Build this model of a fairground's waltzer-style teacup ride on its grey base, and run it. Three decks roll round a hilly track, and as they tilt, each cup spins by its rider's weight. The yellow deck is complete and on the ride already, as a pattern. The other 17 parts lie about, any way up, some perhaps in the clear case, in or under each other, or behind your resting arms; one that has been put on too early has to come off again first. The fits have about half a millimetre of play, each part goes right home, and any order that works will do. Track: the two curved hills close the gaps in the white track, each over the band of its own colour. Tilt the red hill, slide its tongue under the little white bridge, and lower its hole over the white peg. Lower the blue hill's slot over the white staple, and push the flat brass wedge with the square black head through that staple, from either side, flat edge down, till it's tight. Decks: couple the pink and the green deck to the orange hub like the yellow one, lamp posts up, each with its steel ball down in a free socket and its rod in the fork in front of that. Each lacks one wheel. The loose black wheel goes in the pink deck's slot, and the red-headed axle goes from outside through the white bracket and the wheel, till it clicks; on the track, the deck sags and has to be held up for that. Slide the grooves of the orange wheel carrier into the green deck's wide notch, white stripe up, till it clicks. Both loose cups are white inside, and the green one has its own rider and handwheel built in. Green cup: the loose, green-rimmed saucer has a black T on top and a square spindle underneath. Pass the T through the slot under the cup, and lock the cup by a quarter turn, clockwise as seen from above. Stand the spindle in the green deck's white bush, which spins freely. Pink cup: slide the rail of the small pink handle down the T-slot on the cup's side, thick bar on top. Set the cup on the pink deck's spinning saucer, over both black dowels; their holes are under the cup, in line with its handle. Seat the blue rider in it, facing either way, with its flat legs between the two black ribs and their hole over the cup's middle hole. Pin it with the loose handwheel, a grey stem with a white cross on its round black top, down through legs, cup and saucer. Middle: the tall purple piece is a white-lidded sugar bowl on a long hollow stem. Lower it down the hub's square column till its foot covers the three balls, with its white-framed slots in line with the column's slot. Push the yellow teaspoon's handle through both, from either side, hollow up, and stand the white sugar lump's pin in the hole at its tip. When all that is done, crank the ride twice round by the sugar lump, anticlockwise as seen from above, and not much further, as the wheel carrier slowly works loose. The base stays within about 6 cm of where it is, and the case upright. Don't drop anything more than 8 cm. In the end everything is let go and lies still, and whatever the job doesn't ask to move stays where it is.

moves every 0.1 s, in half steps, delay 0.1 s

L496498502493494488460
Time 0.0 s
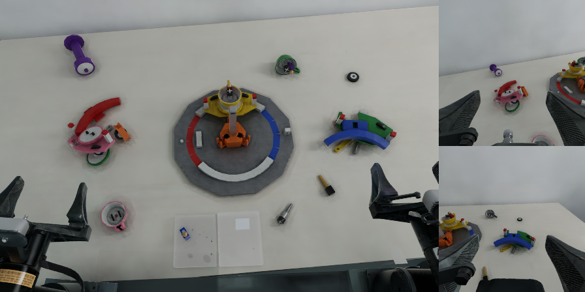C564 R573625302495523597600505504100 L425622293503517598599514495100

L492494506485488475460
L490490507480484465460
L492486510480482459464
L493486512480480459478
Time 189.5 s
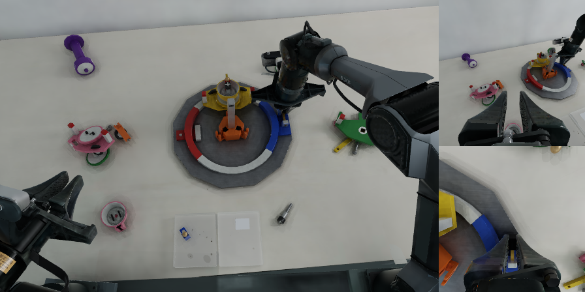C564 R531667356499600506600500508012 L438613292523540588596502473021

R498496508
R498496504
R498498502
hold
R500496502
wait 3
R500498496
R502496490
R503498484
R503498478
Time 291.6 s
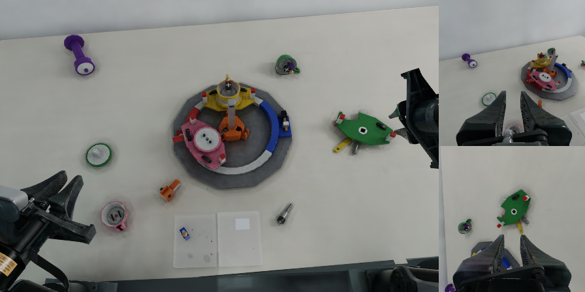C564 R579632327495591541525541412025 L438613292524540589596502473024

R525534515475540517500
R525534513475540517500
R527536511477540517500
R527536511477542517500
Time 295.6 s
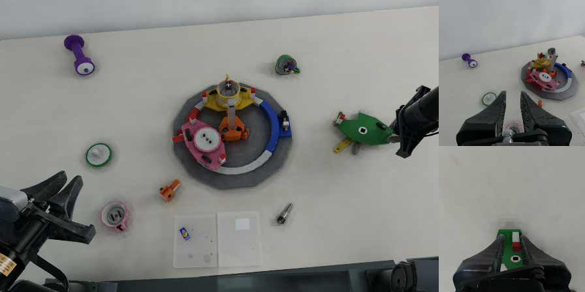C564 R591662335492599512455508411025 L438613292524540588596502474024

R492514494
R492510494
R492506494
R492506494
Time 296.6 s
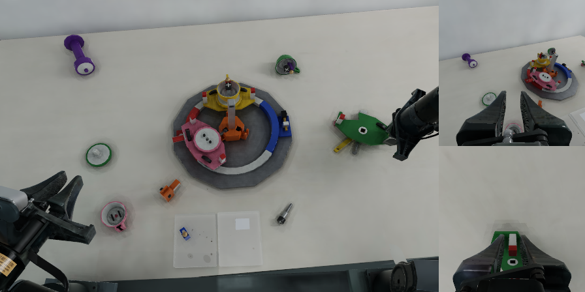C564 R590664335492599512457507410025 L438613292524540588596502474024

R500500500502500500476
R500500500500500500476
R500498500500500500490
R500498500500500500491
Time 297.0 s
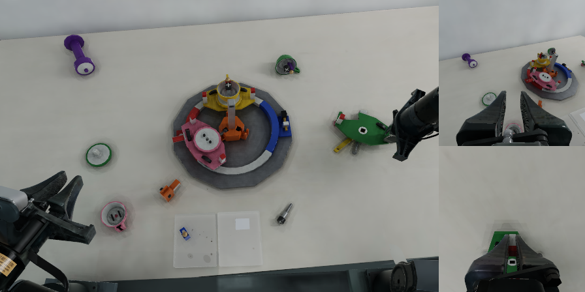C564 R590664335492599512457507410010 L438613292524540588596502474024

R500498500500500500491
R500498500500500500491
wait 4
L512506509488504505500
L523510517474510509500
L533518526463512512500
L539524528459514514500
L541530528459516516500
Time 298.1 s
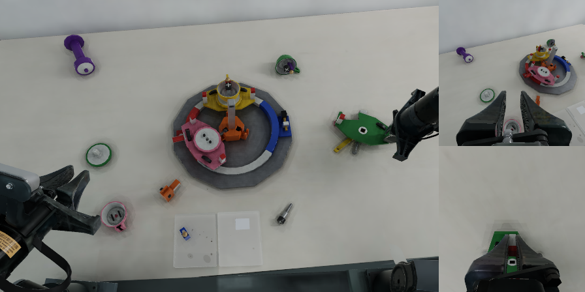C564 R590664335492599512457507410010 L441614294524553581595502470024

L543532528459516516500
L543538526459516518500
L545542526459516518500
L545548524459514518500
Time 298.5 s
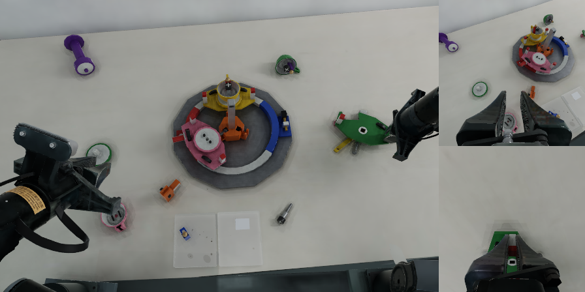C564 R590664335492599512457507410010 L447618299525572565592503462024

L547552524459514518500
L547556520461516520500
L547560518461516520500
L547568514461516520500
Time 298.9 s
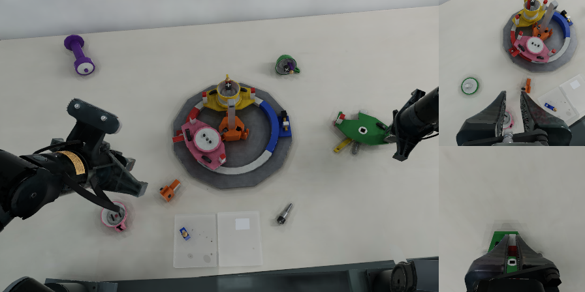C564 R590664335492599512457507410010 L455626304521587545589503454024

L547570512461514520500
L546576506461516522500
L544578504461516522500
L530556497471510515500
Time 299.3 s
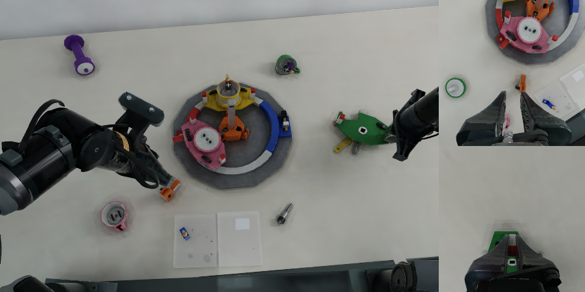C564 R590664335492599512457507410010 L462637307513596524584502447024

L524552493475510513500
L522550491477508513500
L522552491477510513500
L516544491481508511500
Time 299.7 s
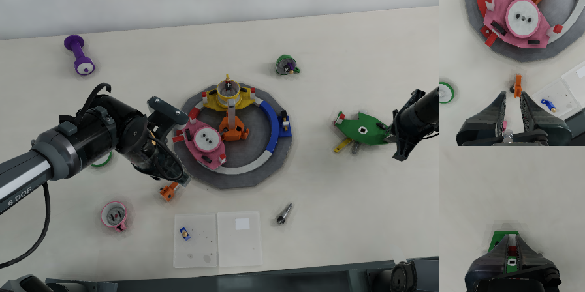C564 R590664335492599512457507410010 L467645308507599511582501442024

L510538491486506509500
L508532490490504505500
L506528490492504506500
L504526492494504504500
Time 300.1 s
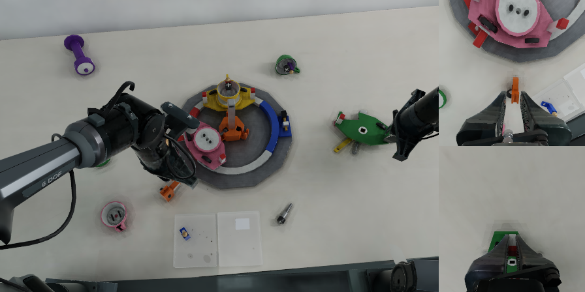C564 R590664335492599512457507410010 L468650308503600504581500441024

L504526492494504504500
L504524494496504504500
L506526496
L506520496
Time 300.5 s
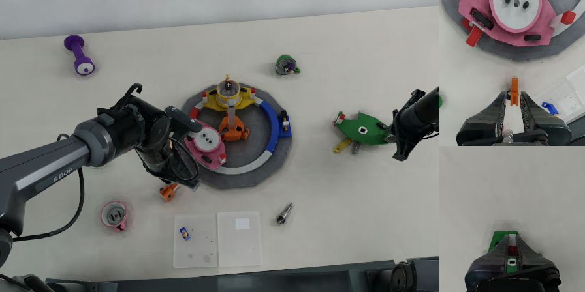C564 R590664335492599512457507410010 L469653307502600502580500440024

L504514496
L502510494
L500510494
L500510494
L500510494
L500508494
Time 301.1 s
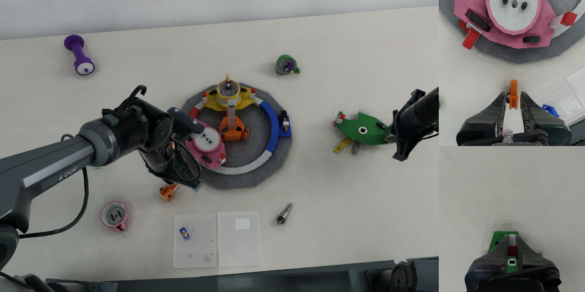C564 R590664335492599512457507410010 L469655307502600502580500439024

L498506494
L496504496
L496504496
hold
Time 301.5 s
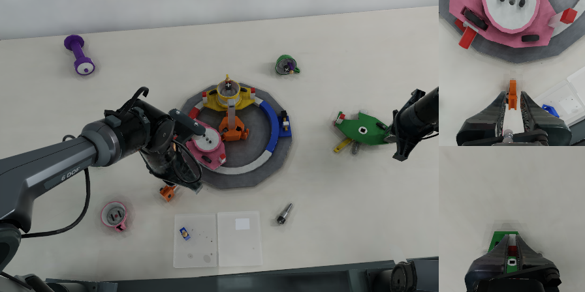C564 R590664335492599512457507410010 L470655307501600501579500439024

hold
hold
hold
L500518500
L500532500
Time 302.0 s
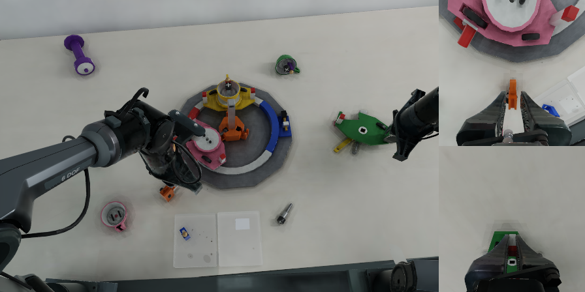C564 R590664335492599512457507410010 L469656307501600501579500439024

L500534502
L502530502
L502526502
L502520502
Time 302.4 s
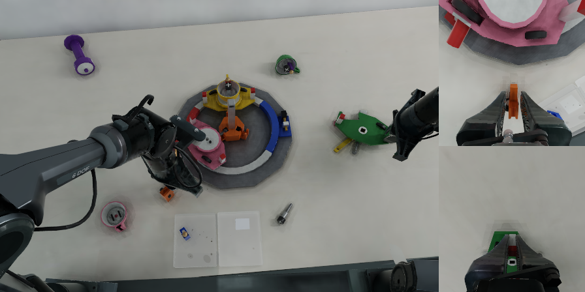C564 R590664335492599512457507410010 L469661307501600501579500439024

L502518500
L502516500
L502516500
L502514498
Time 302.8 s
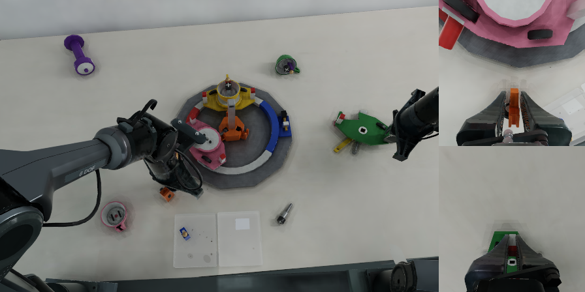C564 R590664335492599512457507410010 L469664307501600501579500439024

L502514498
L502512500
L502508500
L502504498
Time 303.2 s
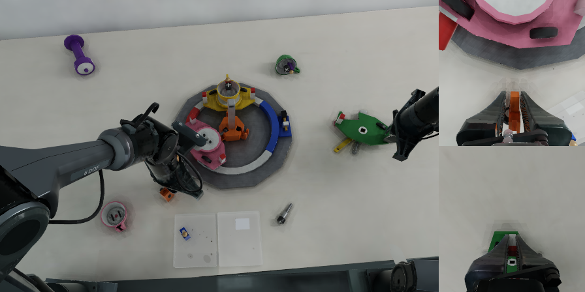C564 R590664335492599512457507410010 L469667307501600502579500439024

hold
hold
L502500498498500500476
L504500500498500500476
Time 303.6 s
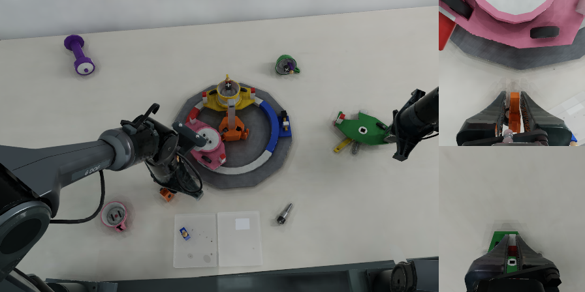C564 R590664335492599512457507410010 L469667307501600502579500439018

L502500500500500500489
L502498500500500500489
L502498500500500500489
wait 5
R500488500 L498488502
R500476498502502500491 L496478500
R500456496 L498458500498498500490
R498442494 L502440500
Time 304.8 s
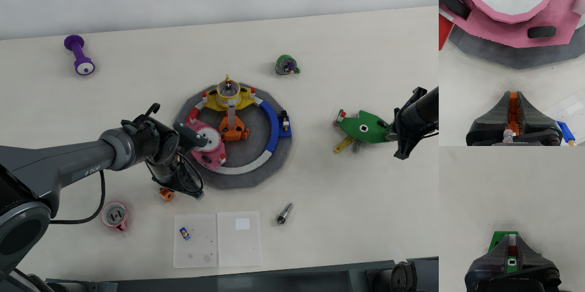C564 R590662335492599513457509410010 L469666306500600501579500439012

R477444477496498508491 L518440503497490490490
R458452458491494514491 L532450504495482482490
R450464449491492516491 L538462502493478480490
R439478441491492522491 L538468504491478480490
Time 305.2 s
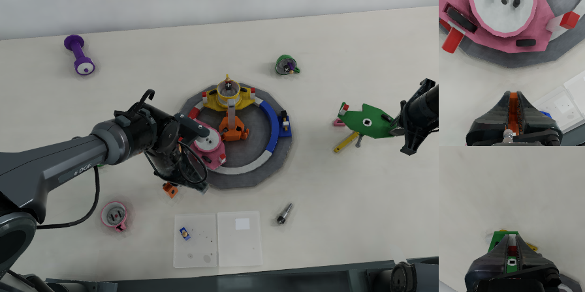C564 R587652333489598513457507410010 L473659307506600498581494442012

R431492434489492523491 L538470508491478480490
R425498430489490525491 L540472508491478478490
R445502447491492520491 L528482505495484484490
R445500447493492520491 L528484507493484486490
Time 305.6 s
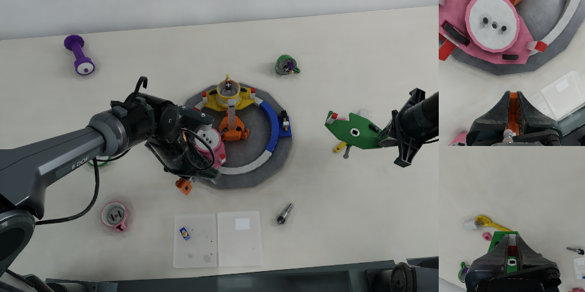C564 R578649324477597509460500408010 L481654308518598495586482452012

R441498443493492522491 L532484510491482484490
R429498432491492526491 L537480512489480479490
R445500447491494522491 L526484507493484484490
R442500449493492524491 L528484509493484484490
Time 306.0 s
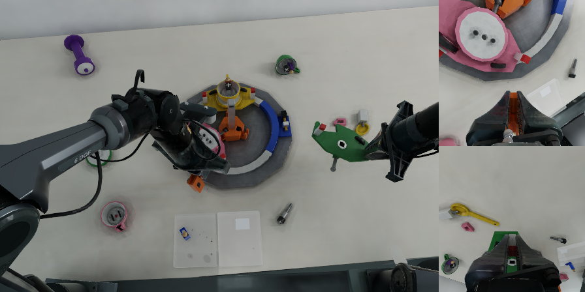C564 R569648316467594507464494407010 L486652309527596493587472460012

R437498445495492526491 L531482512491484482490
R425496436493490530491 L539480516491482478490
R442498449493492522491 L527484513493486484490
R438500455493494524491 L527484515493486484490
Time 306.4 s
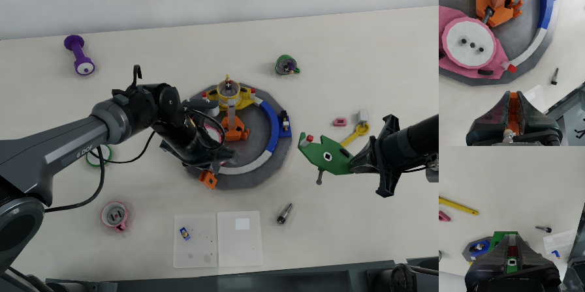C564 R560647309455589504468488406010 L492650310537592491587462469012

R430502456495494528491 L531482520493486482490
R418502452494492534491 L537480522491484478490
R412506456494494536491 L539480524493482476490
R410510461494498534491 L539480528493482476490
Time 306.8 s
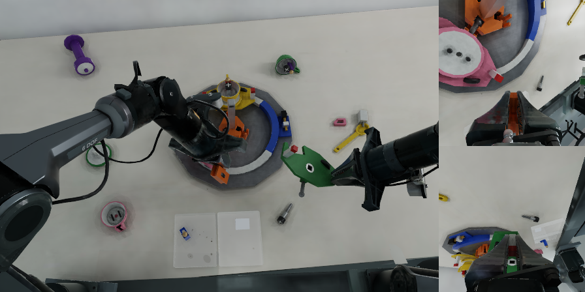C564 R549647303443582501474483405010 L498648313547588491585452478012

R408512465494500534491 L538480532493480476490
R439512479495502524491 L525484527497486482490
R447516477493504520491 L526484533497484480490
R449520475491506518491 L528484537497482480490
